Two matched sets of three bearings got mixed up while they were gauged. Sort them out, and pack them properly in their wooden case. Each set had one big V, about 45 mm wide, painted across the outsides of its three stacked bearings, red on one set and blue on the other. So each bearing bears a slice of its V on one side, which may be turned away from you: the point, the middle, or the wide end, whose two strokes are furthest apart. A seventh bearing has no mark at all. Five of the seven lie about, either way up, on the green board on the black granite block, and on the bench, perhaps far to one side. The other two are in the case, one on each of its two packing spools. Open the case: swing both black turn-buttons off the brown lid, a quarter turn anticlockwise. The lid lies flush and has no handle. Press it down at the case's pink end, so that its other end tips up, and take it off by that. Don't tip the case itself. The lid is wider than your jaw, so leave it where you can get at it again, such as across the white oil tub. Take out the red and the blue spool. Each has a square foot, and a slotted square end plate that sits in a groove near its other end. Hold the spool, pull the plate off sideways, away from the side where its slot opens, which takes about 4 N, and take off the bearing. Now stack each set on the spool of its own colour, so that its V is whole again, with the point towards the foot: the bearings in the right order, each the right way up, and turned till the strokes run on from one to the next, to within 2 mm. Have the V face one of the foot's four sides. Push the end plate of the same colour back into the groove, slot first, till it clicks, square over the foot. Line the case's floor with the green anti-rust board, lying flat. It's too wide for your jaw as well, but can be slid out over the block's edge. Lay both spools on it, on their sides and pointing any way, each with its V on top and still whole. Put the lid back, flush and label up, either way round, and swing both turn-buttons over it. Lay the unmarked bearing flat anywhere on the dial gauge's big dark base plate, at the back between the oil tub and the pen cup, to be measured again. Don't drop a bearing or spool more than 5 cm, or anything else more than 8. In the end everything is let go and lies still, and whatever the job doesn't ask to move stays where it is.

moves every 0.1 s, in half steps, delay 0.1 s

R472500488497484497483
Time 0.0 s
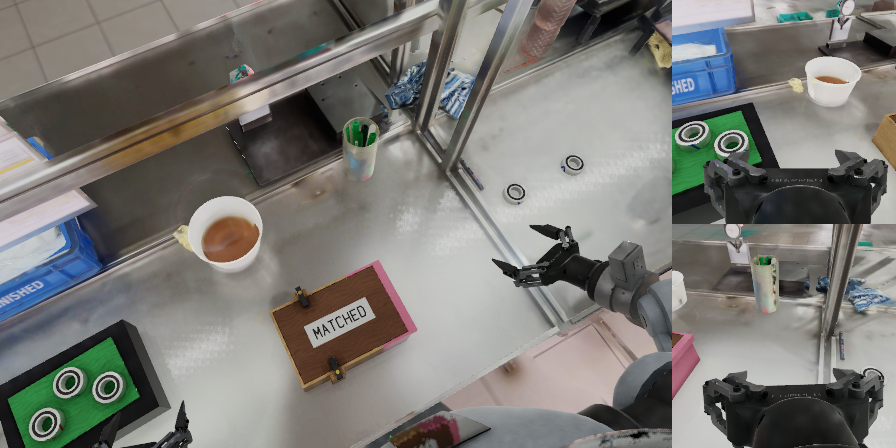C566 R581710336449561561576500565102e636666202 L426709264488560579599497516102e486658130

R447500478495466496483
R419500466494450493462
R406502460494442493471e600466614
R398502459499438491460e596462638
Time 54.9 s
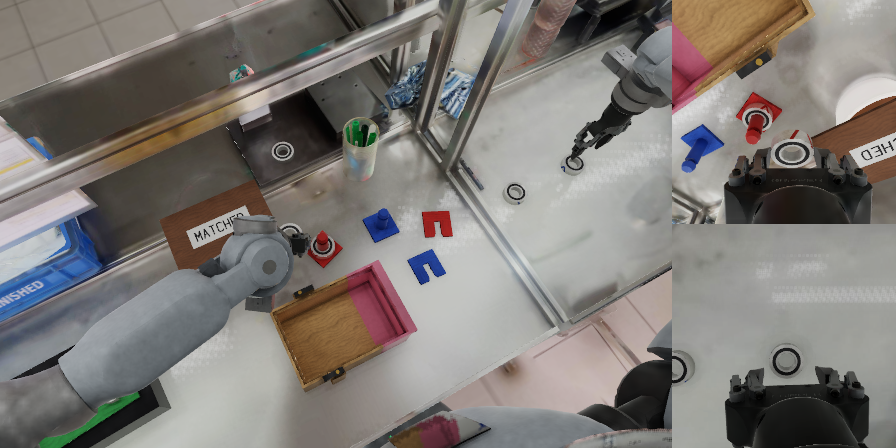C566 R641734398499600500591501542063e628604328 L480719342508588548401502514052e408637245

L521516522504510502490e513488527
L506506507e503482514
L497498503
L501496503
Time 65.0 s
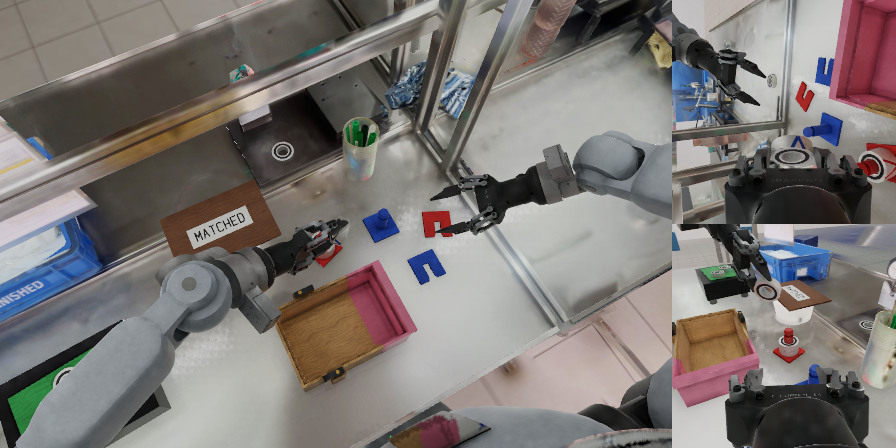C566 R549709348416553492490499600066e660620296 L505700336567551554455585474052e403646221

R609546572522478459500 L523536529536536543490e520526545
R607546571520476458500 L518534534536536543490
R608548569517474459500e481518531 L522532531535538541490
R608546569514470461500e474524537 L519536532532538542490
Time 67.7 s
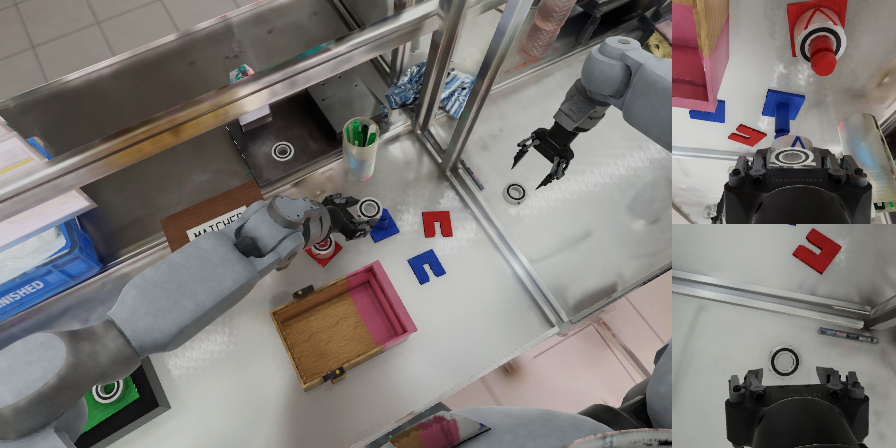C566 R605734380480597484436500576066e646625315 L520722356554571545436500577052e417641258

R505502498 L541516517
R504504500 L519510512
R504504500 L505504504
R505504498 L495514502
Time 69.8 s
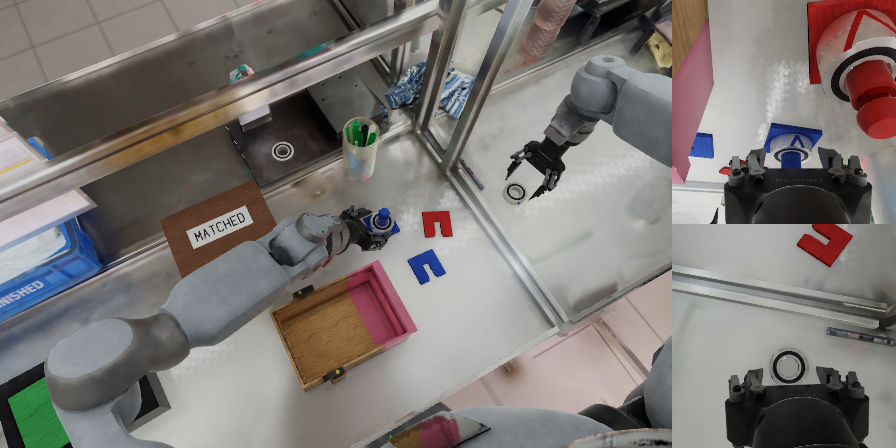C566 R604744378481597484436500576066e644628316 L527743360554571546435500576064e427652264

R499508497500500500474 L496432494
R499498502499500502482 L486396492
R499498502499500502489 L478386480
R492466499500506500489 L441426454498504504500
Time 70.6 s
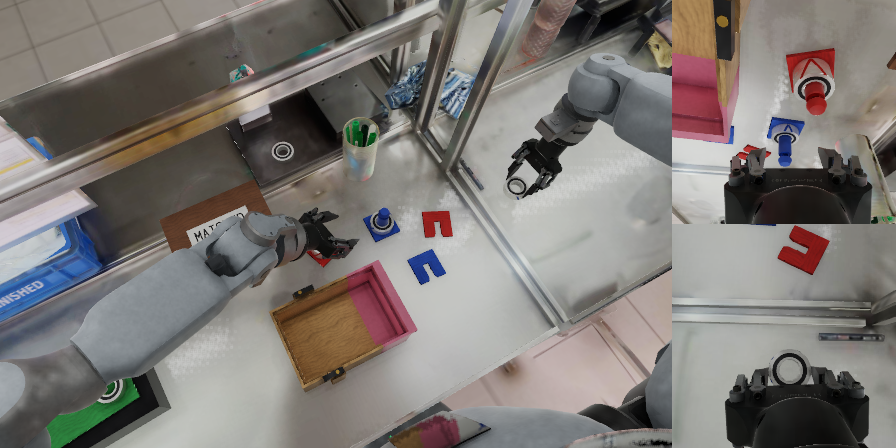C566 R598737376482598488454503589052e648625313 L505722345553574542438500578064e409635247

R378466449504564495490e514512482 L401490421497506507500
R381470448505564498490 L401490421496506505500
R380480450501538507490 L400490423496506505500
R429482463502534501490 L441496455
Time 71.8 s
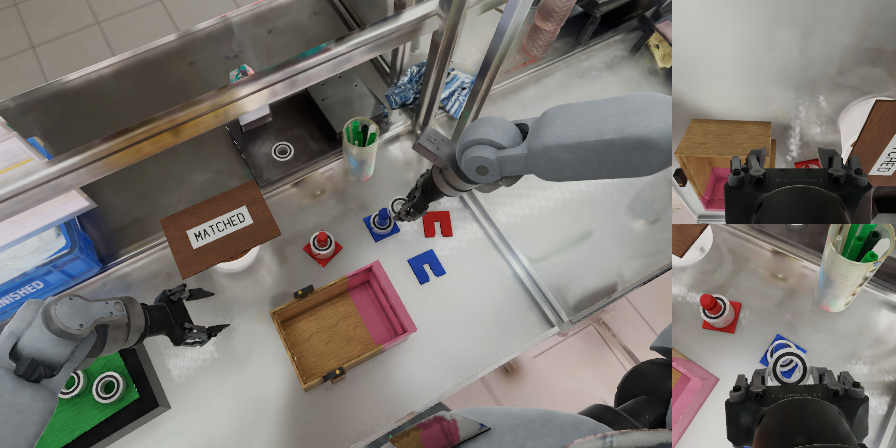C566 R532722358469594516557505582052e628601327 L446716302549582530450499586064e398620194

R503494421490586476490e414478535 L389492427496504505500
R516500435491550479490e448492521 L391492430498504506500
R505500463495510491490 L388492431498502506500
R500498496 L388490431496504505500
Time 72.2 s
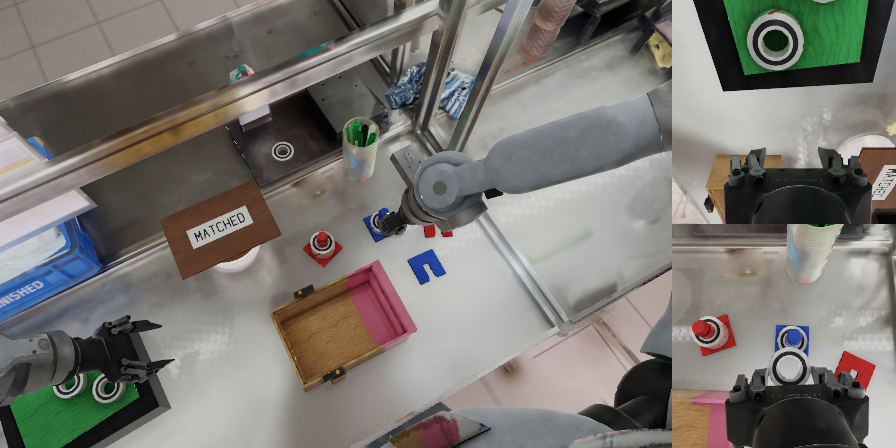C566 R530721348487597522587500550052e615597333 L425714286548584526454499589064e401619182

L387488433498504506500
L389490434498502506500
L410492445
Re512514498 L431494462498500504500
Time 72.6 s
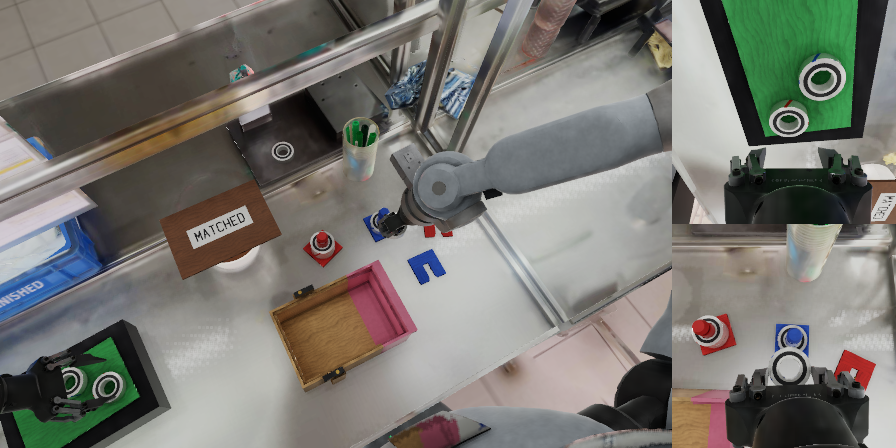C566 R530721347487597522587500550052e615597333 L404712272547586521458500591064e403619176

Re512514498 L462496482
L486496496
hold
hold
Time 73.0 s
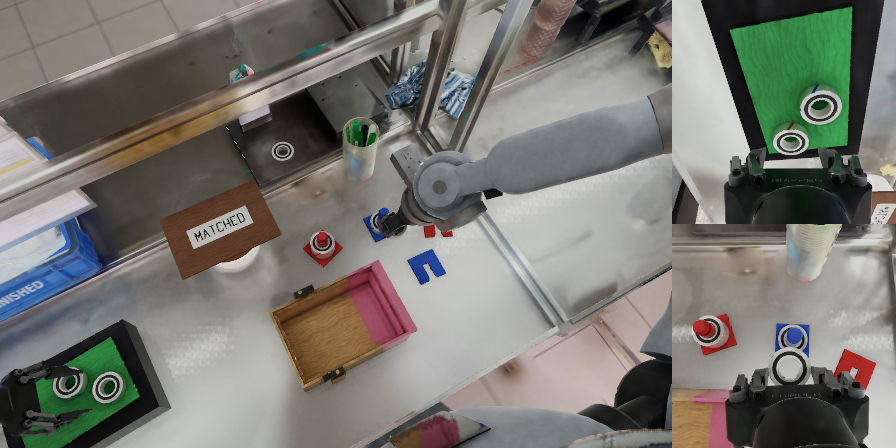C566 R530721347487597522587500549052e616599333 L397712268545587521458500591064e403619175

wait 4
R492506525 L513526505
R484514549 L524550510
R481516566 L533558505
R483516562502504501490e486528512 L528548505
R490508539e498526506 L516528503498502499476
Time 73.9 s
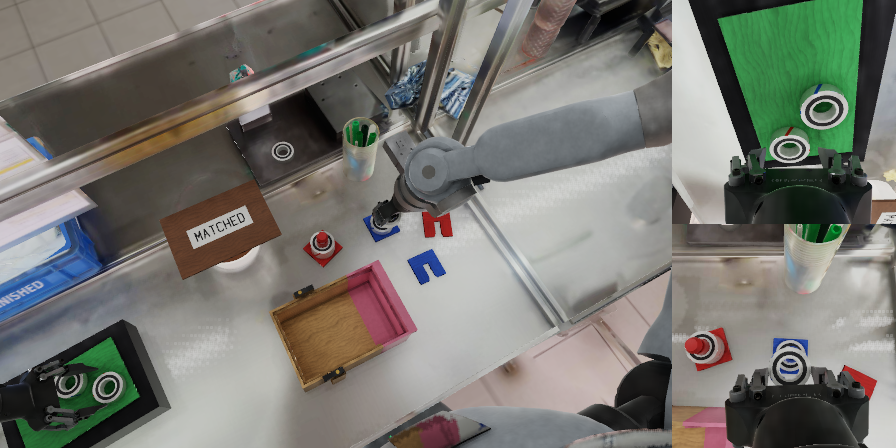C566 R527723356487597522587500550052e613601334 L401720271545587522457500590064e402619177

R496504514 L507512499498502499476
R498510504 L503504499500500500483
R501522503 L501504498500500500490
R499530502 L504474502500498500490
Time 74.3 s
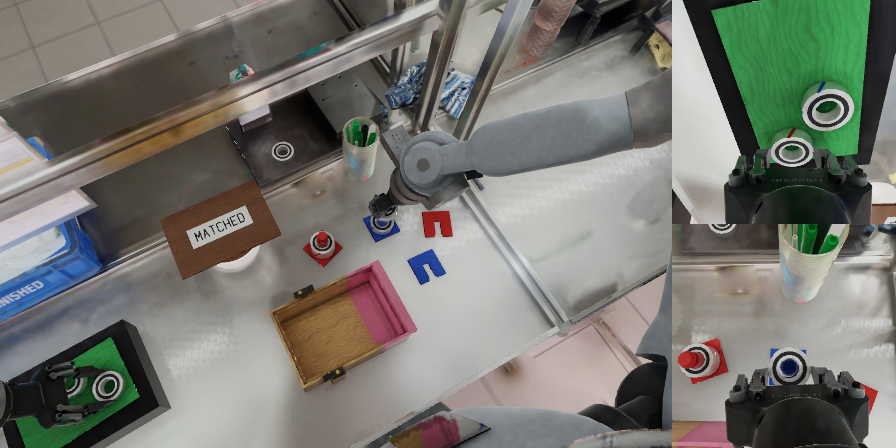C566 R526725359487597523587500549052e613604335 L402722271545587521458500591052e402619178

R500534500 L508444506500496500490
R499546502e493536506 L545456543498484504490
R501556503e492544508 L584488574496472505490
R502550501 L611504581497472503490
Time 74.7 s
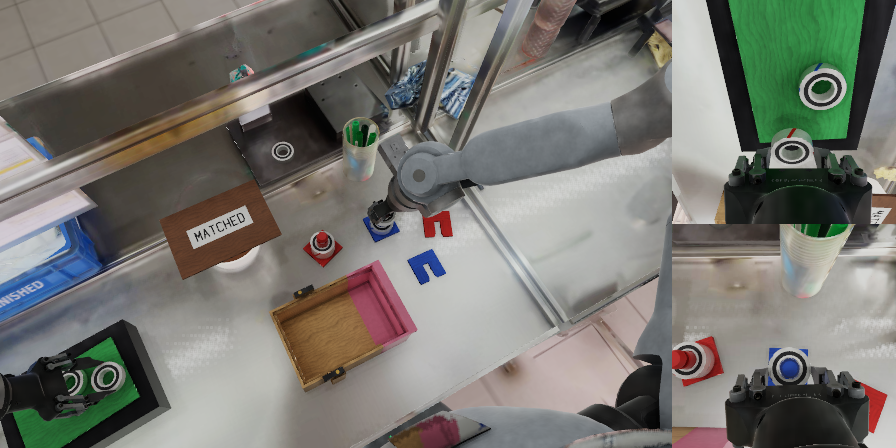C566 R526733359487597523587500549052e611609336 L407715276541588524448501585052e403619176

R499540502 L610506579498472504490
R497522501 L609508576497470503490
R500508500 L610508574497470503490
L609510572497470503490
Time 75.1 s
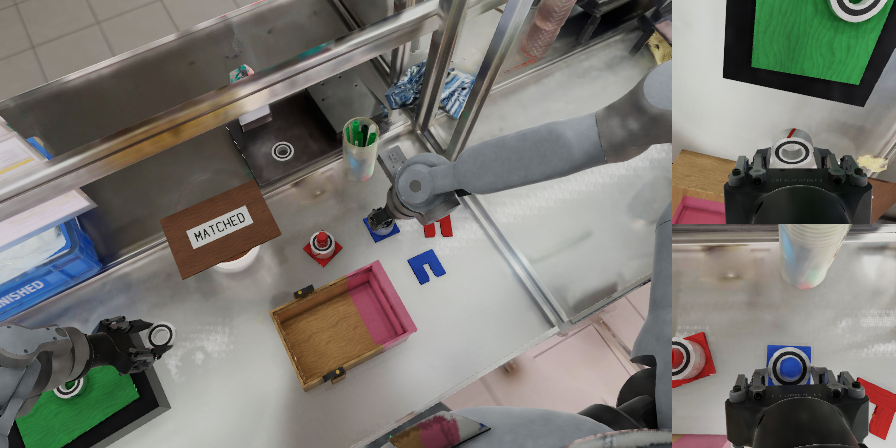C566 R526740359487597522587500548052e610613337 L426716294531590531428501569052e401619183

L608508574499472502490e484532574
L605508575502470501490e486530590
L607508575503468499490
L600510572501470503490
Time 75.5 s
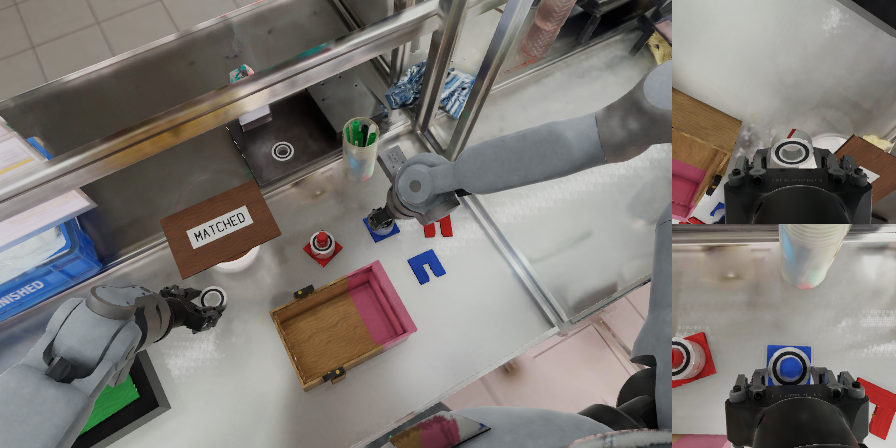C566 R526740359487597522587500548052e610613337 L447718310521590538413500548052e398623200

L599510574502470501490
L601510575503470499490e520526639
L600510577505468498490e533524644
L591510577506468500490
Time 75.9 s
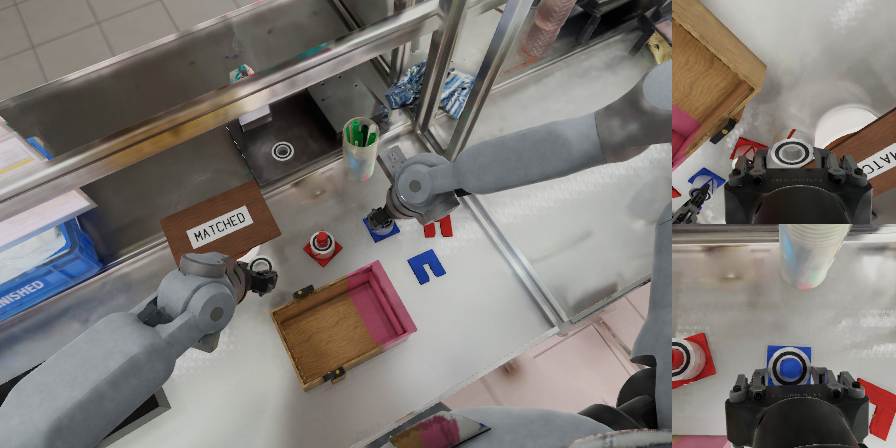C566 R526740359487597522587500548052e609613337 L468719326512589544403500526052e400628227

L586512573504468500490
L570508560505476498490
L552506548505482498490
L522508525503488499490
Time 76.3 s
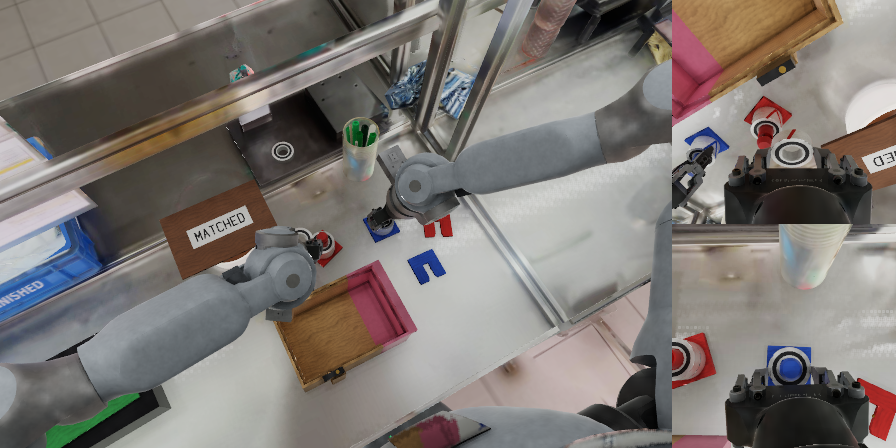C566 R526740359487597523587500548052e609613337 L484720340503587549400500506052e410635250

L508504508
L494504500
L496502500
hold
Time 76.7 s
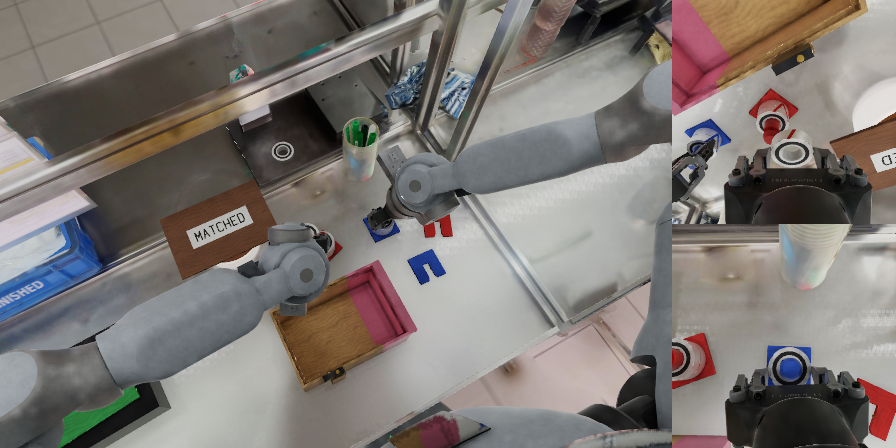C566 R526740359487597523587500548052e609613337 L486721342502586550400501503052e413637254

hold
R500500500500500500514 L514508508
R500500500500500500513 L531512515
R500500500500500500510 L541514515
L535512515
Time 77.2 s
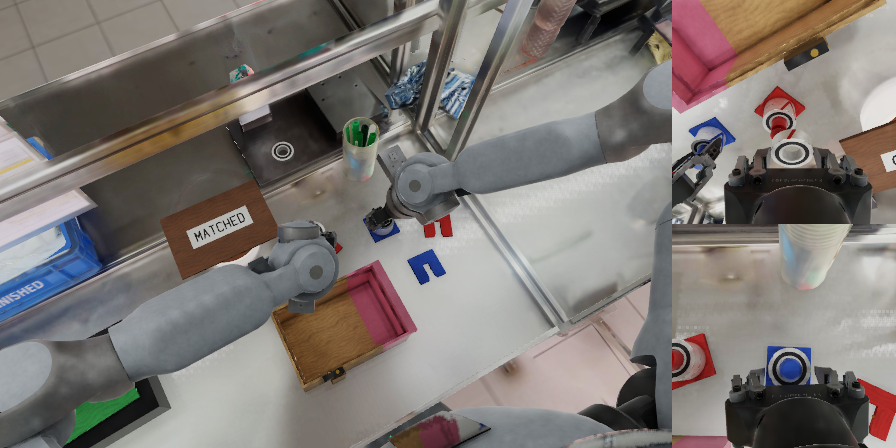C566 R526740359487597523588500548062e610613337 L490722344502586550400500503052e415638256

R501480498 L520508510
R501462498 L505504504
R501440498 L497514501
R502430496 L500526500
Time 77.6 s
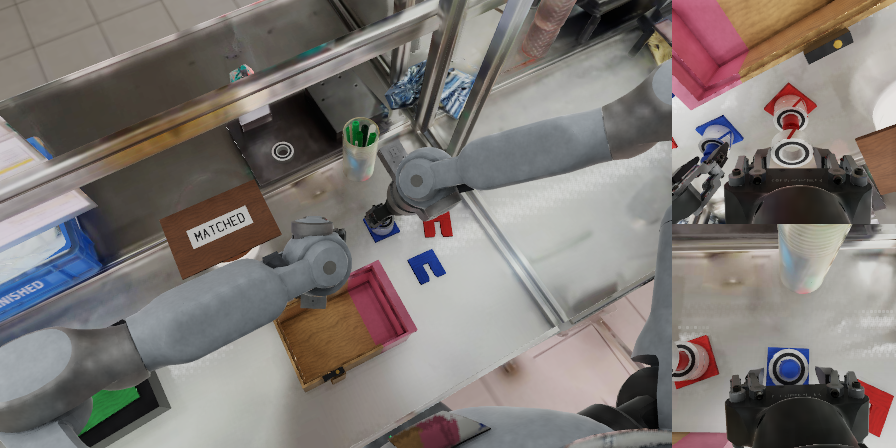C566 R526735359488597523588500548063e611611336 L494723345502586550400500503052e418640260

R499438497 L501540498
R499452497e524494490 L502546496
R502476496e518506494 L501548498
R500494496 L500546500e509532495
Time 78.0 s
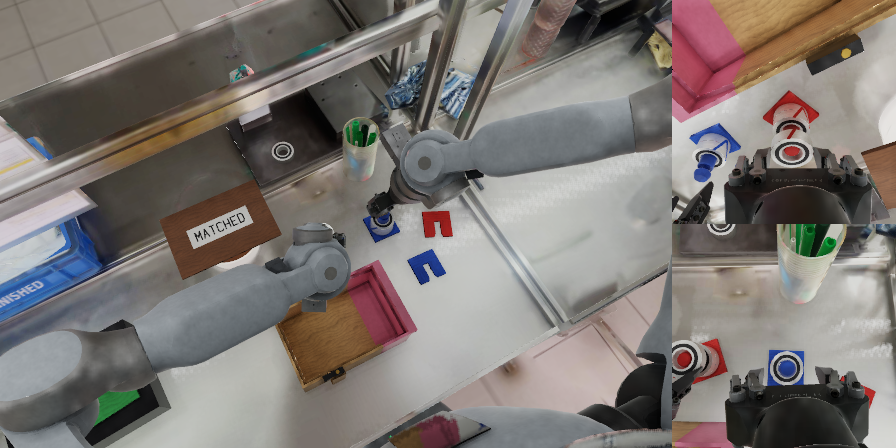C566 R526723359487596523588500548063e615607335 L494730346502586551400500503052e419643260

R503504493 L501528498e506524496
R502504494 L501510498
R502502494
R502502496
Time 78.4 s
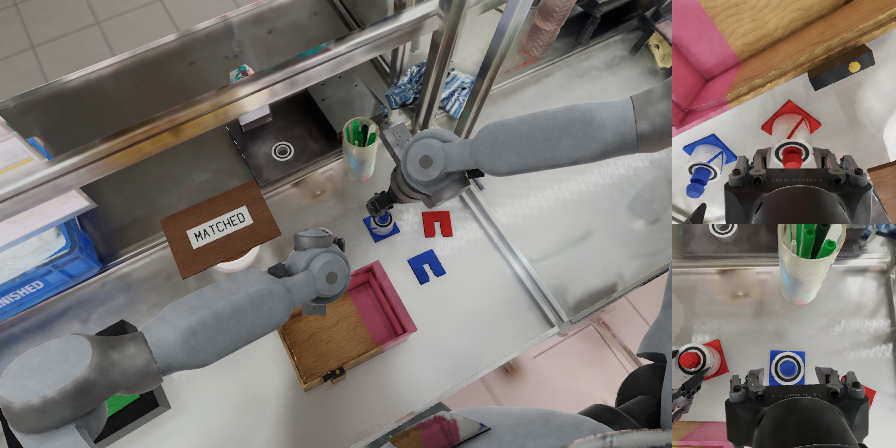C566 R526723359487596523588500548063e616607334 L494735345502586550400500503052e420646259

hold
hold
L503500499500500500514
L501500498500500500514
L501500498500500500511
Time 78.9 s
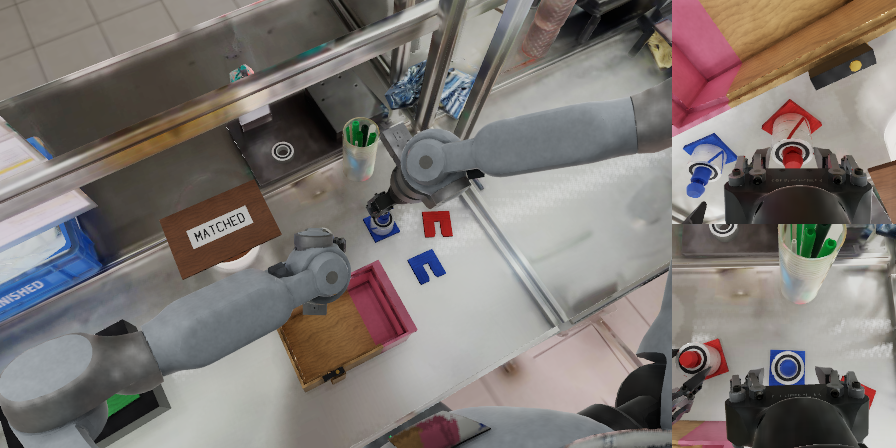C566 R526723359487597523588500548064e616607334 L494735346502586550400500503057e420646259

hold
L500464496
L499426491
L459426470497488497500
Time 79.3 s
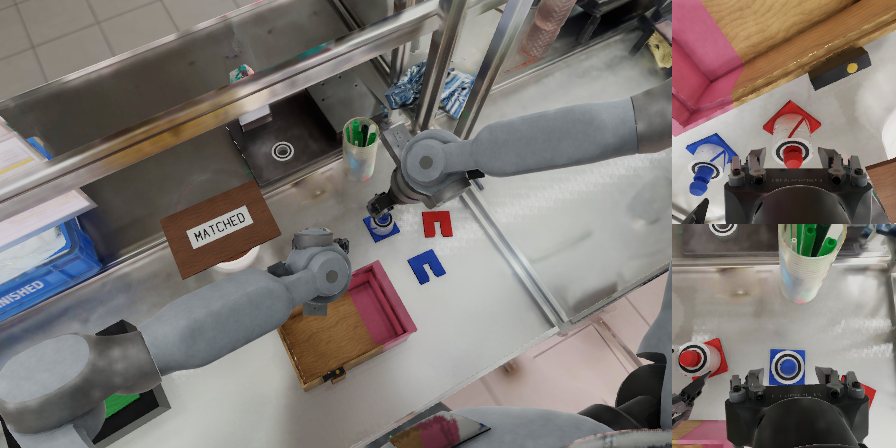C566 R526723359487597523588500548064e616607334 L494731344501587549400500502064e418645258

L418452442490476492500
L394476427488470493500e441492408
L398478429490468492500e449494405
L398488422489466491500
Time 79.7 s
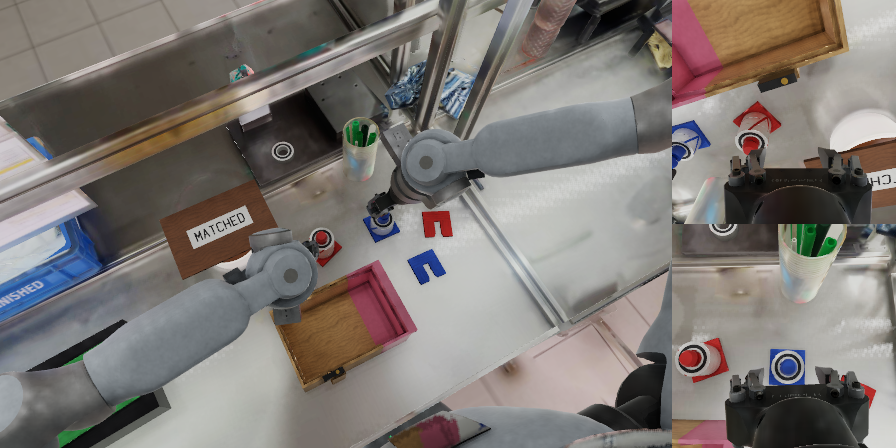C566 R526723359487597523588500548064e616607334 L477721333497590544401505484064e409640245

L393486425490466494500
L395484425492466494500
L393484425492466494500
L394484427491466496500
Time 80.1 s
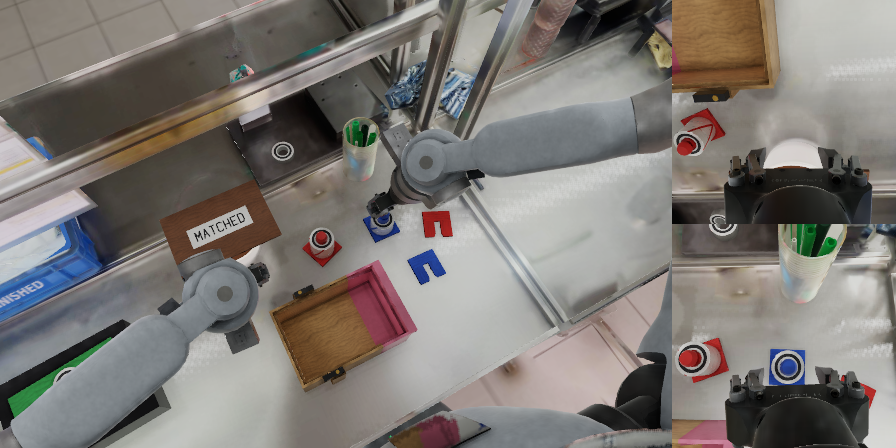C566 R526723359487597523588500548064e616607334 L454719317493593535409508459064e401635225

L391484428493464497500
L391484428494464498500e493480404
L390484426492464499500e498480406
L393488425492464499500
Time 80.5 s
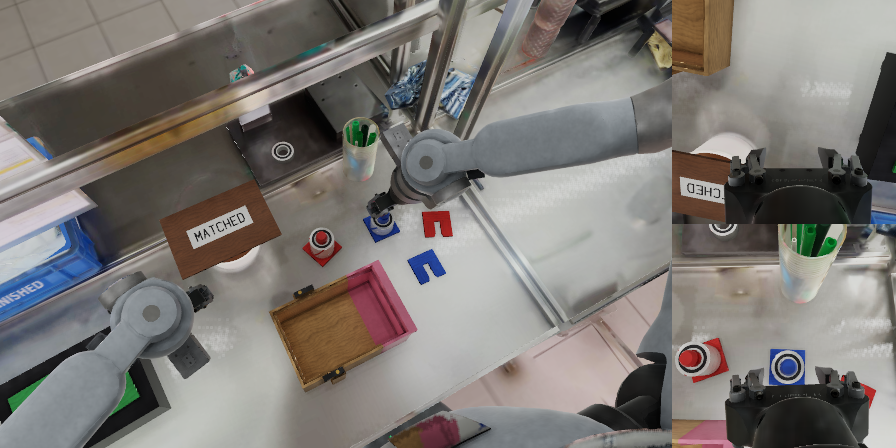C566 R526723359487597523588500548064e616607334 L432716302487595527423507437064e398629205

L388488427494462500500
L387488424493462501500
L386486426495462502500
L388486427497462503500
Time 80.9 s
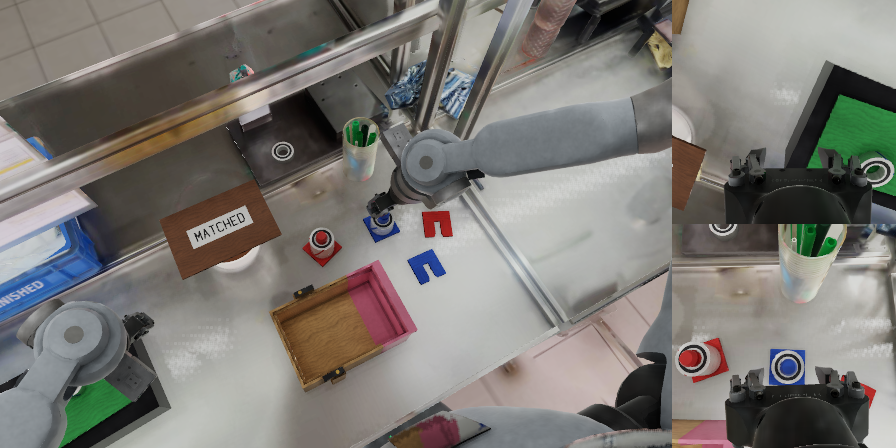C566 R526723359487597523588500548064e616607334 L410714286482597518442504418064e399624188

L388486427496462505500
L412488441497470503500
L430490455497478503500
L462496477497488501500
